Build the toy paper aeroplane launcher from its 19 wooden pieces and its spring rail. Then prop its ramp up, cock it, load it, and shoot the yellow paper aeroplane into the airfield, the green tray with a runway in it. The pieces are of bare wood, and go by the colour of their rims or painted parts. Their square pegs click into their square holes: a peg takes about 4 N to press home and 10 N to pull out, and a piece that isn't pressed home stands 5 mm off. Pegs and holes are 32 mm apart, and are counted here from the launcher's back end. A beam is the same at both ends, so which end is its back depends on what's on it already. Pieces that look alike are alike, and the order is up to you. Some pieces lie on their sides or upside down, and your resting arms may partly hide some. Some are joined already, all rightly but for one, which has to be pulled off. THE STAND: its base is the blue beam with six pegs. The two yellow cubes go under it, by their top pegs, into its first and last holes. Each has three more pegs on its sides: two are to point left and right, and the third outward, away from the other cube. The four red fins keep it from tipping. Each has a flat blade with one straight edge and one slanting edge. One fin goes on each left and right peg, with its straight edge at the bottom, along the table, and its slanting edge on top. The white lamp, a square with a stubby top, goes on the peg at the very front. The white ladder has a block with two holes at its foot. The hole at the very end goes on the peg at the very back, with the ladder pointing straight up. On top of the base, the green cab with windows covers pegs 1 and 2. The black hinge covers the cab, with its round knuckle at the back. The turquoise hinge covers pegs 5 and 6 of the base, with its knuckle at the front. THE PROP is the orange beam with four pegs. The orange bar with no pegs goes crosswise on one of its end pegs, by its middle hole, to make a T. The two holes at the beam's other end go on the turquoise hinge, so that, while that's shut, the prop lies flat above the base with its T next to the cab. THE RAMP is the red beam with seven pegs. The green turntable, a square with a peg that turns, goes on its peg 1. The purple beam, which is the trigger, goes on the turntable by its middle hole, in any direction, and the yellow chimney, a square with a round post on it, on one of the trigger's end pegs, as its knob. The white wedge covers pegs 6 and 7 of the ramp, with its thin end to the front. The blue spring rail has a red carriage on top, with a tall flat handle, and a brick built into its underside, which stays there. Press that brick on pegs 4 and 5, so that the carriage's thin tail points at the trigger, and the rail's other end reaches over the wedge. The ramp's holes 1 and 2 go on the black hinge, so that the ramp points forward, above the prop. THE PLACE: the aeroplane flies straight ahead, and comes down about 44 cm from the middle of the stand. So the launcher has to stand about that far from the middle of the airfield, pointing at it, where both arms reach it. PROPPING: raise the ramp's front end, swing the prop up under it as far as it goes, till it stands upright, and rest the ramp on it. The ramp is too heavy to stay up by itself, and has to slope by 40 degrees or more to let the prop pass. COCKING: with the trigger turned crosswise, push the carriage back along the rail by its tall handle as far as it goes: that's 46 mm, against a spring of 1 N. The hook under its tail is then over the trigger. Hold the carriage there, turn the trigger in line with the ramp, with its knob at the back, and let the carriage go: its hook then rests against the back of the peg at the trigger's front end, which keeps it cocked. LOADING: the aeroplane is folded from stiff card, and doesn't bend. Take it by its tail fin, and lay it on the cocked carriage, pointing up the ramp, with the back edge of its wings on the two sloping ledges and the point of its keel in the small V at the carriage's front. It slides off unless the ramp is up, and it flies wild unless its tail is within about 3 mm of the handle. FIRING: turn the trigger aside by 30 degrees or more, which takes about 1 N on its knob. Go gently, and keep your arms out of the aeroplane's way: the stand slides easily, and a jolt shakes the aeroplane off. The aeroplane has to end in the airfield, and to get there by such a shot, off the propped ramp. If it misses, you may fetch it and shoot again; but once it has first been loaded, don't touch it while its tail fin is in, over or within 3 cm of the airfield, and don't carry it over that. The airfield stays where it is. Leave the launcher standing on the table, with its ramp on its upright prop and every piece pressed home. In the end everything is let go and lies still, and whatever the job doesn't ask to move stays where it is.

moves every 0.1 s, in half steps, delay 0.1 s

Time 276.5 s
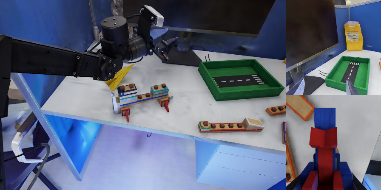C544 R640614340523597502507500400057 L524562378585491552553514416053

R458478510
R448478510503504496490
R429476517
R456480511
R457482503501506496490
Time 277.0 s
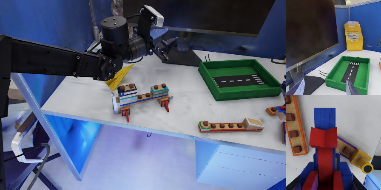C544 R626612344522597503507501400057 L524562378585491552553514416053

R445484502501506496490
R426484507
R455484503
R460488498503504494490
R446490494503504494490
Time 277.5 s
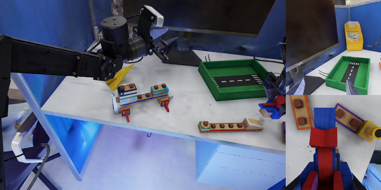C544 R613611345522597502506500400057 L524562378585491552553514416053

R427492499503504494490
R455490501503504494490
R460492494503504494490
R450494486503504494490
R431496487503504494490
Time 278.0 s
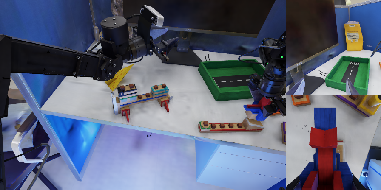C544 R599612345523597502506500400057 L524562378585491552553514416053

R457494493503504494490
R469498489503504494490
R472500486505504493490
R465502489505502495490
R473500494505504495490
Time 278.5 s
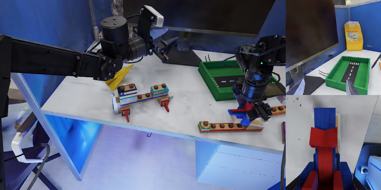C544 R587615342525597502505500400057 L524562378585491552553514416053

R483496495505504495490
R498498498505502495490
R508502501505502495490
R512504504505502495490
R514504504505502495490
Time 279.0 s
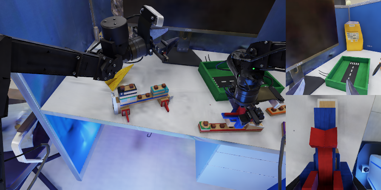C544 R583617340525597502505501400057 L524562378585491552553514416053

R514504502
R514506502
R510502502
R508496503
R508492503
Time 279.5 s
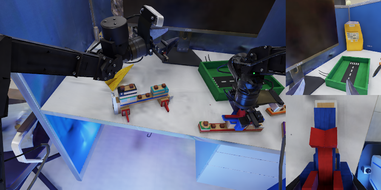C544 R584620340525597503503502400057 L524562378585491552553514416053

R508492501
R508492503
R506492503
R506492501
R504494501
R502494502
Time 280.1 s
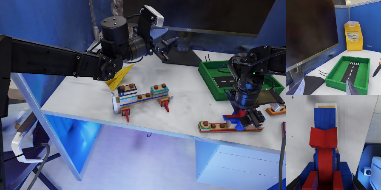C544 R585620340527596503503502400057 L524562378585491552553514416053

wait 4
R500502500
R502504502
R502506502498500500490
R499506504
R500508502
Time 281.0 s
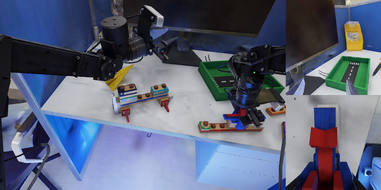C544 R585619341527596504503503400057 L524562378585491552553514416053

R500510500496500501490
R500512500
R498512500494500501490
R498510500
R498510500
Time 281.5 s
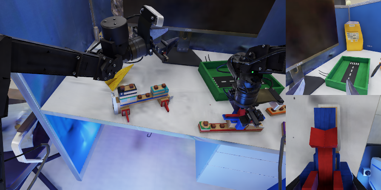C544 R585620341528596502504501400057 L524562378585491552553514416053

R498510498
R498510498
R496510497
R496510497
R498510498
R498510500
R498508500
R498508500
R498510500
R498510500
R498508500
R498500500502500500490
R500492502
R498492498
R497494493
R499494496
R499496496
R498496498
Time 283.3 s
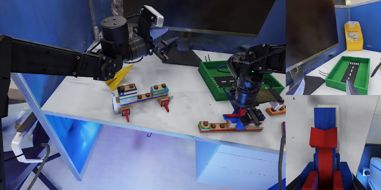C544 R585620341528596501504500400057 L524562378585491552553514416053

R500496498
R500496498
R498496498
R498496498
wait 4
R500502500
R500504500
R500504500
R500504502
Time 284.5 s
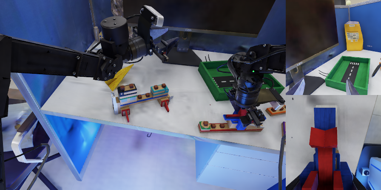C544 R585619340528596501504500400057 L524562378585491552553514416053

R499506504500498502490
R499508504498498502490
R499510504
R499512504496500499490
R499510504
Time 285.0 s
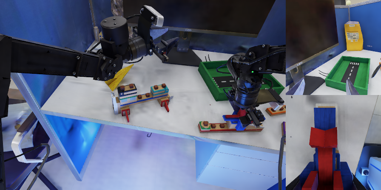C544 R585620341527596500504499400057 L524562378585491552553514416053

R500508500
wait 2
R498512498498500502490
R497520493
R495524493495500503490
R493526491493500505490
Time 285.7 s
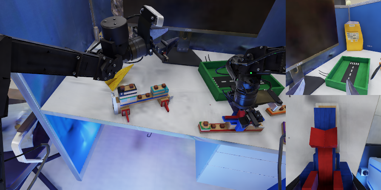C544 R585622341528596499504498400057 L524562378585491552553514416053

R492528489493500507490
R490526486493500507490
R492524489493500505490
R492522489493500505490
R495516491495500503490
R497512493498500502490
R497512493
R495512493
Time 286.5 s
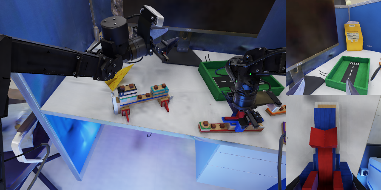C544 R585623341527596499504498400057 L524562378585491552553514416053

R495514493
R495514493
R495514493
R495514493
R495512493
R495512493
R495514493
R495514493
R495514493
R495512493
R495512493
R495514493
R495516491499498504490
R492524487493496509490
R488530484488496512490
R486530484486494512490
R486530484485498508490
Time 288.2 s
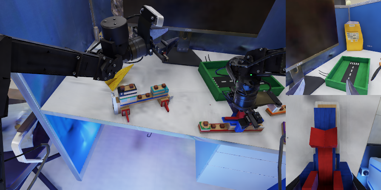C544 R585623341527596500504499400057 L524562378585491552553514416053

R486530484485504506490
R486530484489504504490
R487530482493506503490
R492520489497502504490
R499510494499498504490
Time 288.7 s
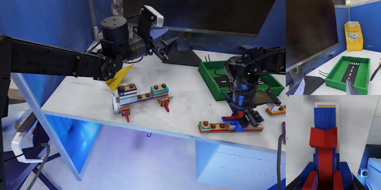C544 R585623341529596498504497400057 L524562378585491552553514416053

R497512493497498506490
R495514493497498506490
R495512493
R495512493
R495512493
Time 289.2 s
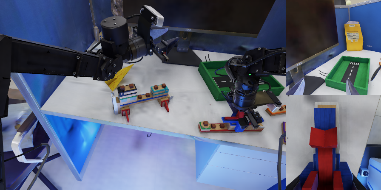C544 R585623341528596499504498400057 L524562378585491552553514416053

R495512493
R495512495
R495512495
R495512495
R495512493
R495512495
R495512495
R495512493
R493516491497500504490
R492520489501502506490
R488530484492506513490
R483538481483506518490
R483538481483506518490
R482536483484502512490
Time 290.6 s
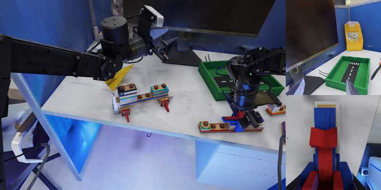C544 R585623341527596499504498400057 L524562378585491552553514416053

R482534483483498507490
R483534481490496502490
R485534481496496501490
R487534482495496507490
R487534482492492513490
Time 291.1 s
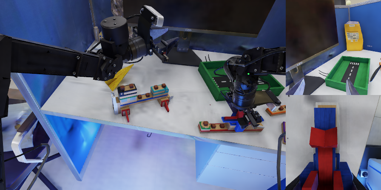C544 R585623341529596499504497400057 L524562378585491552553514416053

R491518491495496509490
R494502501499500506490
R494508497
R495512493495500505490
R495512493
R495512493
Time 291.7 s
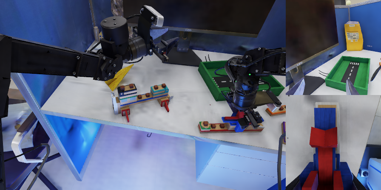C544 R585623341528596499504498400057 L524562378585491552553514416053

R495512495
R495512493
R495512493
R495512493
R495512493
R495512493
R495512493
R495512493
R495512493
R496506497500500502490
R500498502502500500490
R500500502500500500523
R498500500500500502523
R498500500500500502519
hold
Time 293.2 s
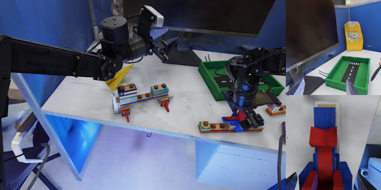C544 R585623341528596499504498400077 L524562378585491552553514416053

hold
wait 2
R496476501
R492452501
R492416501
R492394499502500498500
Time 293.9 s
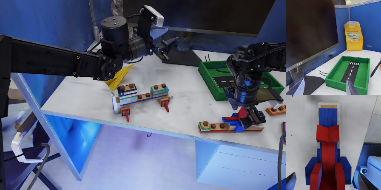C544 R584617341526596499505498400079 L524562378585491552553514416053

R524406514502490502500
R554428531497478506500
R571462537495472505500
R568486533495470505500
R564496530497470506500
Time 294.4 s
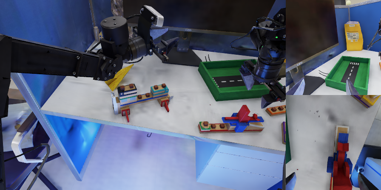C544 R593600348522597503515499401079 L524562378585491552553514416053

R566496530499472504474
R570498531502472500474
R570500531502472500485
R573502527504472501500
R575502524504474499500
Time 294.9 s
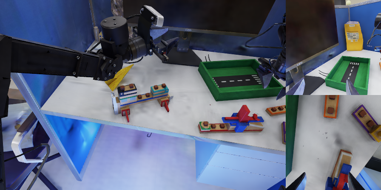C544 R610601354517598506535499406054 L524562378585491552553514416053

R576502522504474499500
R574502518505474497500
R575504514505474497500
R577502514507476495500
R577504510507476495500
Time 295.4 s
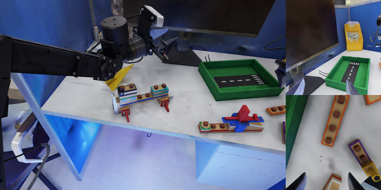C544 R627603357515598511551501414054 L524562378585491552553514416053

R578504506505476495500
R576506504505476493500
R575508499505476493500
R577508498505476493500
R577508498505478491500
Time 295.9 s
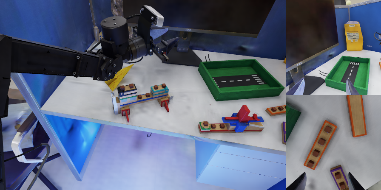C544 R646606356515598515565502424054 L524562378585491552553514416053

R574512493505478491500
R572516491505478491500
R572520491505480491500
R547510499505486493500
R523518506503492496500
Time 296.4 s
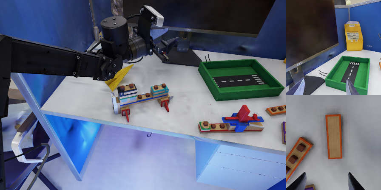C544 R662612352517597519575500434054 L524562378585491552553514416053

R511528510502494498500
R511536508
R511530506
R509518505502498498500
R509514505
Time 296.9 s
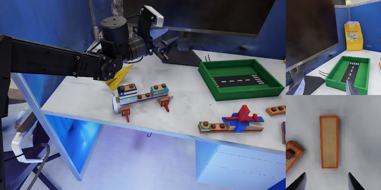C544 R664619352516597519577500437054 L524562378585491552553514416053

R507514507
R505514507
R505512507
R505512509
R507512509
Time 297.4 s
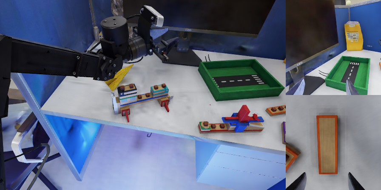C544 R665623352515597519578500437054 L524562378585491552553514416053

R505506509
R503500507
R503498507
R503496507
R503496507
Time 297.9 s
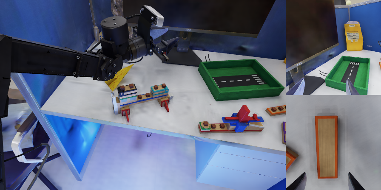C544 R665625352515597519578500437054 L524562378585491552553514416053

R503496507
R501496504
R501496504
hold
hold
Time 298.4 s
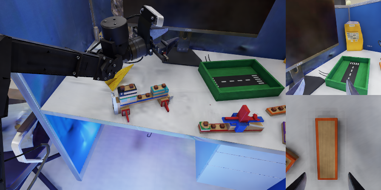C544 R666625353516597520578500437053 L524562378585491552553514416053

R503510505
R505522507
R505528509500498500500
R501522504
R501518504
R501518504
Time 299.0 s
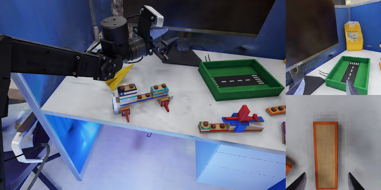C544 R667628354516596521578500437053 L524562378585491552553514416053

R502520502
R500518502
R500520502
R500518502
R500512500498500500460
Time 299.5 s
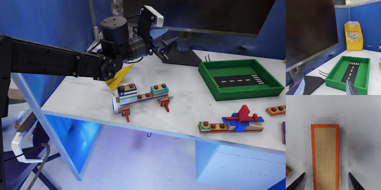C544 R667632355516596521578500437053 L524562378585491552553514416053

R500506500500500500460
R500504498500500500460
R500504498498500500470
R498504498498500502470
R498504498498500502470
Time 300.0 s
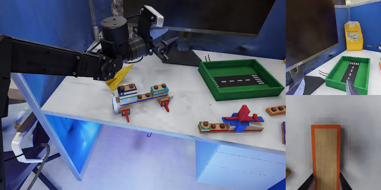C544 R667632355516596521578500438031 L524562378585491552553514416053

R498504498
R498504498
R498504498
R500502498
R500502498
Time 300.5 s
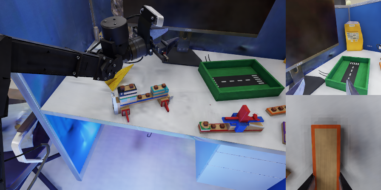C544 R667632355516596521578500438031 L524562378585491552553514416053

R498504498
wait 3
R500478498
R500454498
R483438503500490500490
R472428512502478498490
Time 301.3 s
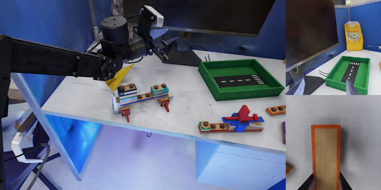C544 R666630354514597519579500438031 L524562378585491552553514416053

R457438516505466497490
R447456518504460499490
R443470517504458499490
R441474515504458499490
R443474513506456499490
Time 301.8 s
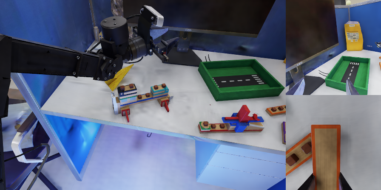C544 R655623356509597521592500461031 L524562378585491552553514416053

R445474514509456497490
R446476512509456497490
R446476512509458497490
R444478512509458497490
R446482510510458498490
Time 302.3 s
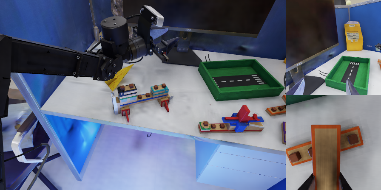C544 R641621356501597523600501493031 L524562378585491552553514416053

R466482509510472498490
R472484510510476498490
R472488508509478497490
R470488508508478499490
R480486511508484499490
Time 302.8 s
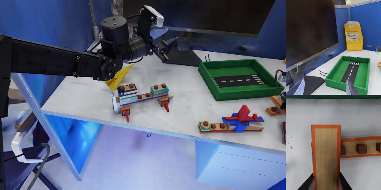C544 R632622355496597524599501515031 L524562378585491552553514416053

R492490511508492499490
R498496510508498499490
R498500510508498499490
R500498510508498499490
R500498510506500499490
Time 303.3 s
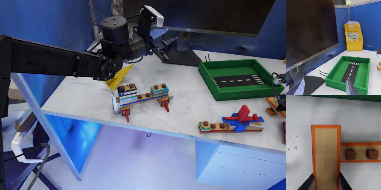C544 R630624355495597525598500520031 L524562378585491552553514416053

R500500512506500499490
R500498510506500501490
R501494508
R499492508
R499492508
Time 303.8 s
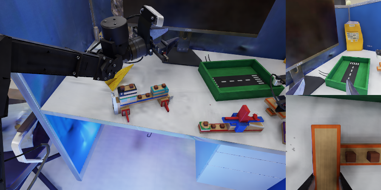C544 R631625356495596526598500521031 L524562378585491552553514416053

R499492508
R499492508
R499492506
R501492506
R501494504
R501494504
R500496502
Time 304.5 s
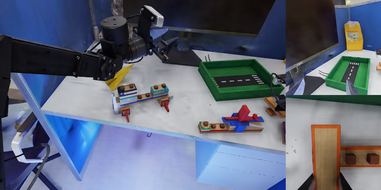C544 R630625356494596527598500521031 L524562378585491552553514416053

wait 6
R500502500
R500506500
R500508500
R498510498
R498512498498500502490
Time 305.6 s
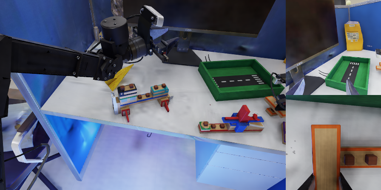C544 R631625357495596528598499521031 L524562378585491552553514416053

R498514498
R498512498
R500510498
R498510498
R498510498
R498508498
R498508498
R501508496
R501508496
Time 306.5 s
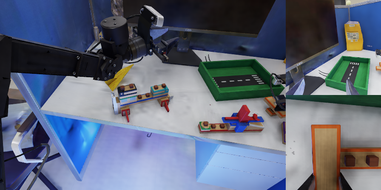C544 R631625357494596528598500521031 L524562378585491552553514416053

R500508498
R500506498
R500506498
R500506498
R500506498
R500506498
R500506498
R500506498
R500506498
R500498498
R502490500502500498490
R501490496
R501490496
R500490498
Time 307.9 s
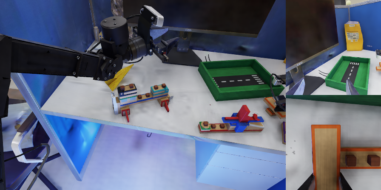C544 R630626357494596528598500521031 L524562378585491552553514416053

R502486500
R502486500
R502486502
R502486502
R502490500
R500494500
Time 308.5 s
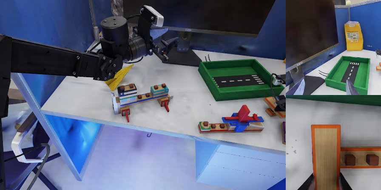C544 R630625356494596529598500521031 L524562378585491552553514416053

hold
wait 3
R498502498
R499502496
R501504496498500502490
R500504498
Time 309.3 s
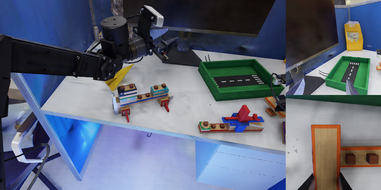C544 R630625356494596529598500521031 L524562378585491552553514416053

R500506500
R500510500
R500512500498500502490
R502514500
R502512500
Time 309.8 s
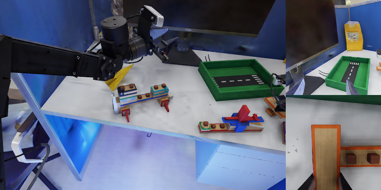C544 R630625356494596528598500521031 L524562378585491552553514416053

R502508502
R500508502
R500508500
R500508500
R500508500
R500506500
hold
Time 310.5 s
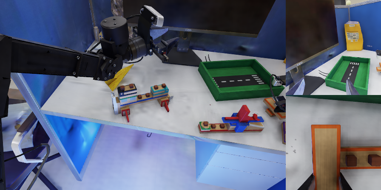C544 R630626356493596528598501521031 L524562378585491552553514416053

hold
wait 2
R500506498498500500490
R499512496
R499516494496500501490
R499518492
